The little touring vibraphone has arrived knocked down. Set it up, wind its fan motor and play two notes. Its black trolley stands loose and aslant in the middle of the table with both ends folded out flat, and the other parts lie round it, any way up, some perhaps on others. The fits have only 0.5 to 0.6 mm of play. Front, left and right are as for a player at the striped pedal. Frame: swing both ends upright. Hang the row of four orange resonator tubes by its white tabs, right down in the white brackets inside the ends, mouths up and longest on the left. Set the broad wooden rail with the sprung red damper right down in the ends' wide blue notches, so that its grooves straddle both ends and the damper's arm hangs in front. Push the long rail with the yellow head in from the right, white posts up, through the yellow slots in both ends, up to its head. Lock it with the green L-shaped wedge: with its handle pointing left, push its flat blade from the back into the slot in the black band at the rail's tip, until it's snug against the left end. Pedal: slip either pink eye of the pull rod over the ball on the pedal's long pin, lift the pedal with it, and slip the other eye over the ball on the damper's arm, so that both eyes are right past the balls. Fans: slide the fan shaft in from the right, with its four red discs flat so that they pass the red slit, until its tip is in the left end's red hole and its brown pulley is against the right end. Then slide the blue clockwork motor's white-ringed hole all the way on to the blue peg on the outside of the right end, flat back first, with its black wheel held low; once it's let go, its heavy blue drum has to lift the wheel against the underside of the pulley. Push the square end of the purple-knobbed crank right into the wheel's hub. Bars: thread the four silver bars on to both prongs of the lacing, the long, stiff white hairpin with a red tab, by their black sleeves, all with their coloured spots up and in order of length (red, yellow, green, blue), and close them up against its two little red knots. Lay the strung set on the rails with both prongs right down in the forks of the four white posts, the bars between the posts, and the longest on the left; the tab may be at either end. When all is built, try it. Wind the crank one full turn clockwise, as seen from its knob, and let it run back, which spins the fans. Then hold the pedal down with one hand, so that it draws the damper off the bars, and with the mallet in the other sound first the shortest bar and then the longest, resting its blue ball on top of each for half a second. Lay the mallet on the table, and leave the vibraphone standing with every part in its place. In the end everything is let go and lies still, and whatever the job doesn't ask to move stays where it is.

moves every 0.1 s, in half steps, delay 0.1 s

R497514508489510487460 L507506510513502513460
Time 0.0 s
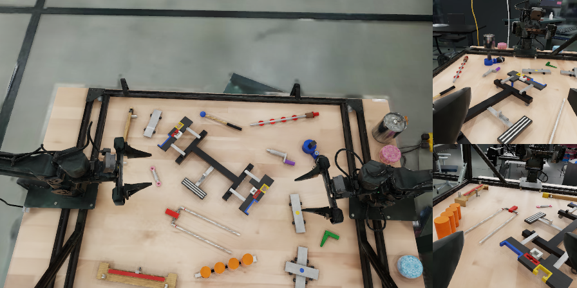C565 R557728313402517490489493599080 L455721331599510507507499400080

R493530516480520473460 L515510519526502528460
R492548525474534462460 L526520532537508546460
R490556531471544456460 L533528544540512556460
R492560535475554455465 L538542566530522562464
R494564536483558455482 L543550579520526563480
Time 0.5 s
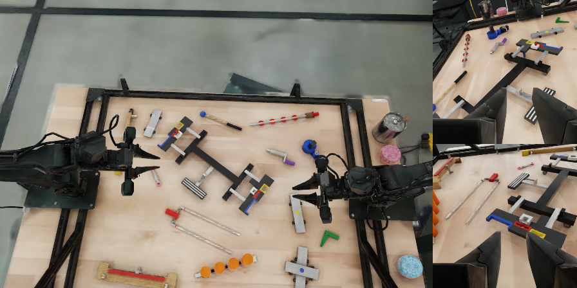C565 R555738318410544509515512598010 L461726339591541507497523403011

R496560532496558464500 L536554594503528550500
R494554530506560472500 L528558600493526541500
R495544522513548483500 L517556605481522523500
R495528514516536493500 L509554606479518511500
R499514508510518495500 L495554607476512500500
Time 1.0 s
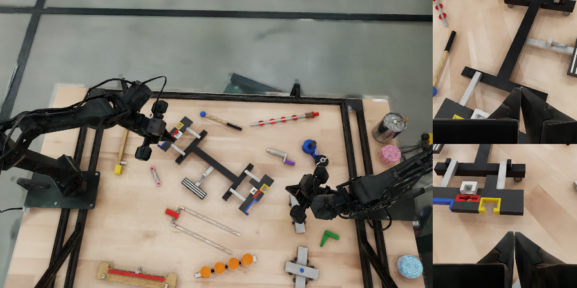C565 R554752325438563546560501580000 L468740363570570487468514406000

R500504504504506498500 L487552607475510492500
L478550600477504485500
L474544594479500481500
L474536570485498485500
L477526554491496487500
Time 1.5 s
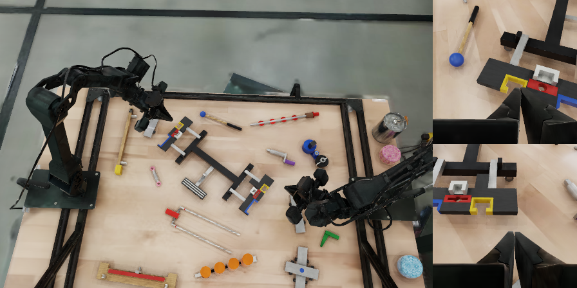C565 R554753326441563551564498577000 L464753388576558471465498406000

L488516525496498492500
L497504510
hold
hold
hold
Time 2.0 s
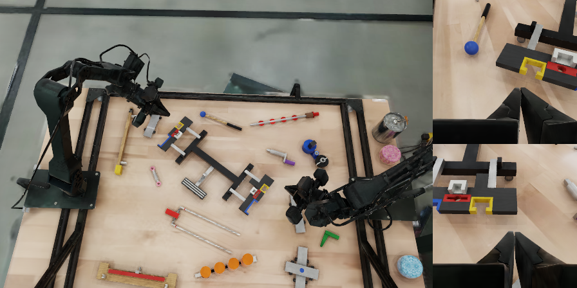C565 R554753326441563551564498577000 L462755393579554470466497406000

hold
R485520509 L520518493
R469542520500500502500 L539534489504500498500
R461546524 L547540485
R463542524498500504500 L543536487
R467530524 L537522490
R471520524 L536510492
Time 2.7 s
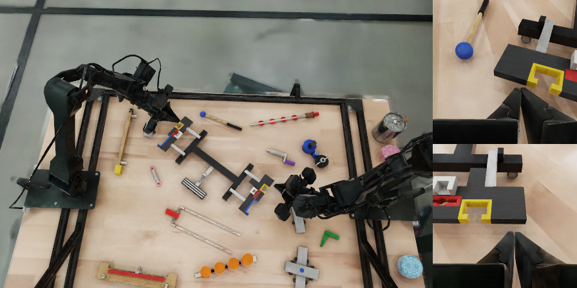C565 R547762331440562551564500577000 L470763390579554471466499406000

R483488513 L524482500
R492460504 L514460505
R492446504 L510448501
R488446507 L512448493
R483448513 L517452485
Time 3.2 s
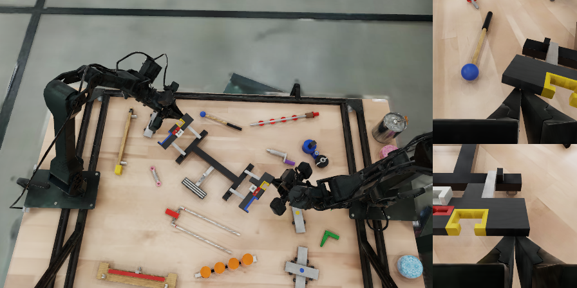C565 R544757334440562550564499577000 L475756390579554471466499406000

R479450517 L521454483
R473454522 L525458478
R471458524 L528462474
R466464526 L532470472
R464470530 L534476472
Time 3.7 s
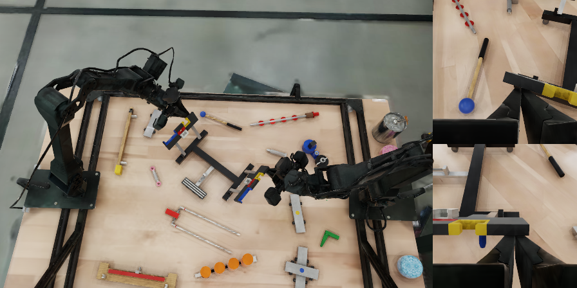C565 R538746339440563550564500577000 L481746385579554471466499406000

R468478526 L529484476
R473488522 L523490479
R477492519 L523494481
R477494517 L523496483
R485494511 L513498487
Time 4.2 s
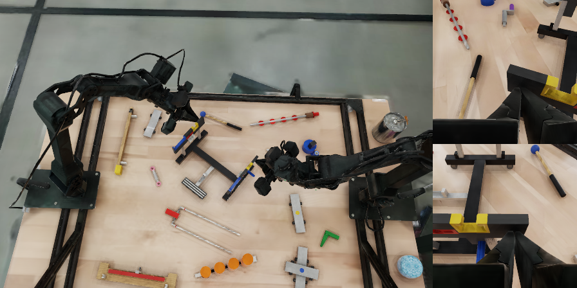C565 R531743344440563550564500577000 L488743379579554471466499406000

R494498502 L504500496
R498496502
hold
hold
R498500502
R496500502
R498500504
R496498502
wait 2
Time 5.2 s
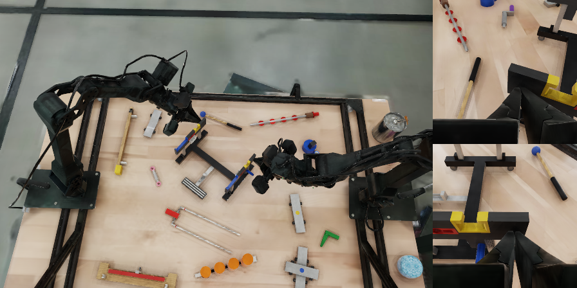C565 R530743345440563550564500577000 L489743379579554472467499406000

R498496502
R498496502
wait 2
R515476485500500500540 L476476508
R534452470500500500540 L453454515
R504458438497484492537 L445428487512496507500
R464474412495468486517 L451418451523490517500
R435492398497458484505 L449418427531484518500
R429510394497456482500 L443428419533482514500
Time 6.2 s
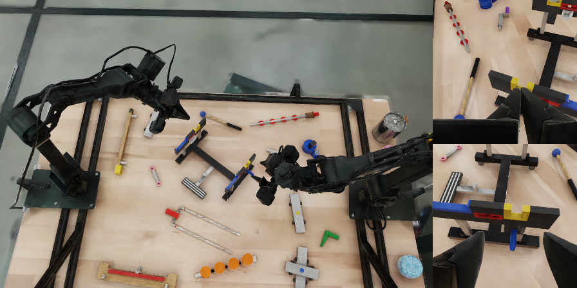C565 R528735332438567540553498585047 L479728373576562480469507405000

R433518392497454482500 L427436426537478508500
R439520388495456482500 L415442431536476504500
R447526385495456484500 L404454446532472498500
R453528383497456484500 L401460456530470492500
R462530380497456484500 L416474475523474489500
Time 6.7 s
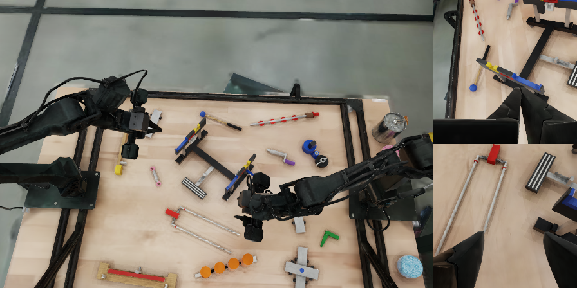C565 R513741304439578513517496599047 L459713356574566514487535407000

R470532380497458484500 L433484486517480489500
R479534385497460486500 L464494496510490493500
R485534391497462488500 L488496501
R492528412497470490500
R496522434497478492500
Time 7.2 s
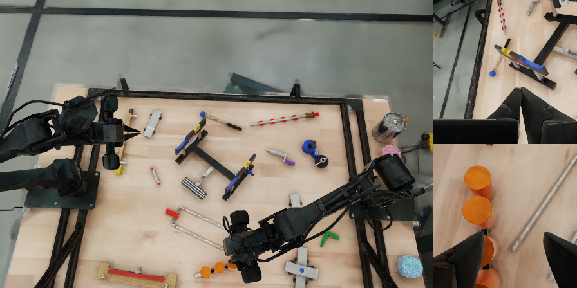C565 R507750276448585491481499598047 L448709353576558530500546411000

R498510466500488496500
R501504486
R500498498
hold
hold
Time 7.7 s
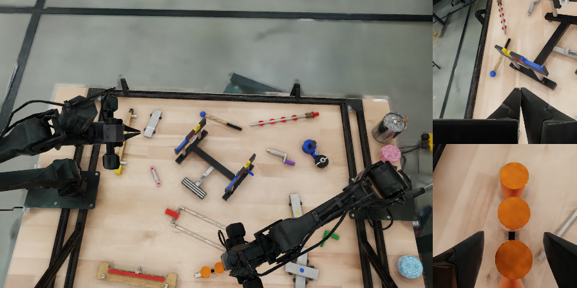C565 R507752270452587487474500597047 L448709353576558530500546411000

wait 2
R490500499505502484500
R482500493510502465500
R488494497510504461500
R498496502510504465500
R498496502505502482500
R500498502502500494500
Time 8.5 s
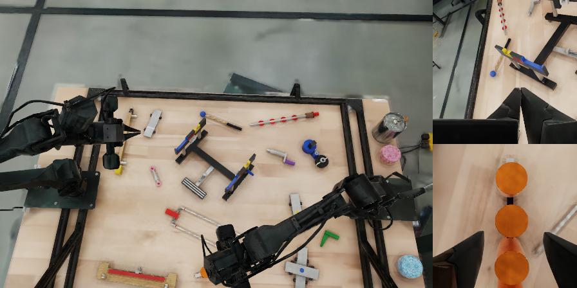C565 R505751270474596495476499597047 L448709353576558530500546411000

hold
hold
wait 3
R494524496
R488548493
R486556493
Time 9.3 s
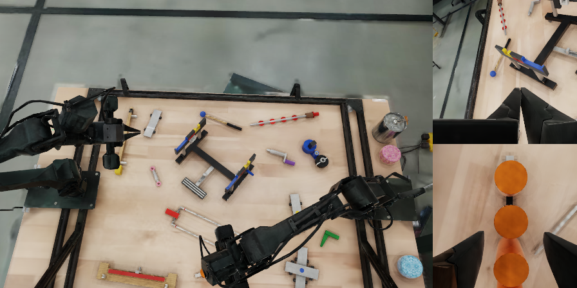C565 R504754269475597495476499597047 L448709353576558530500546411000

R488550495
R488544497
R488542497
R494524498
R498508498
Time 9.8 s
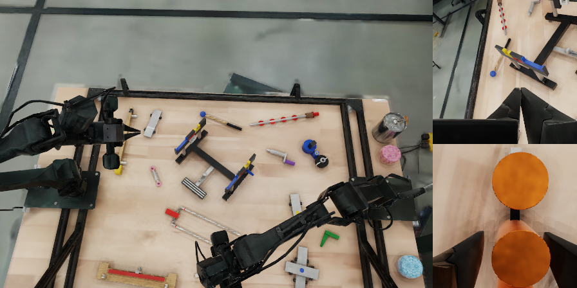C565 R501765268475597495476499597047 L448709353576558530500546411000

hold
hold
R500500500498498500460
R500500500498500500460
R502502500500500500467
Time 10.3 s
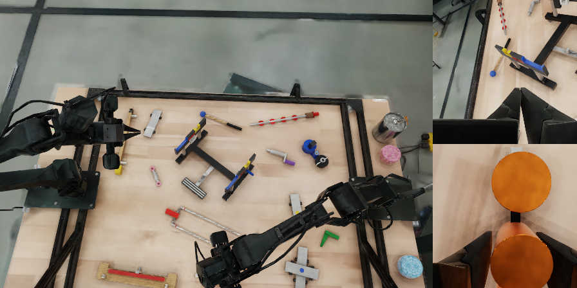C565 R501766268475597494476500597032 L448709353575558530500546411000

R498500500500500500471
R500500500500500500471
R500500502500500500471
R502474500
R500446502
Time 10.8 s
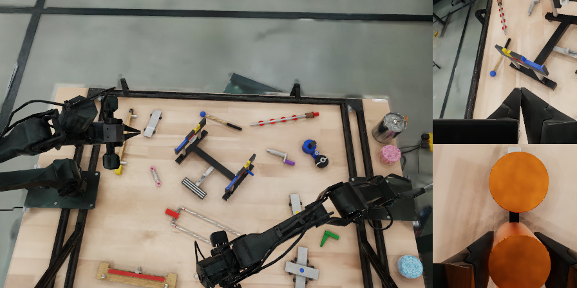C565 R501765268475597494476500597031 L448709353575558530500546411000

R500432500
R500436500
R500464500
R500486500
hold
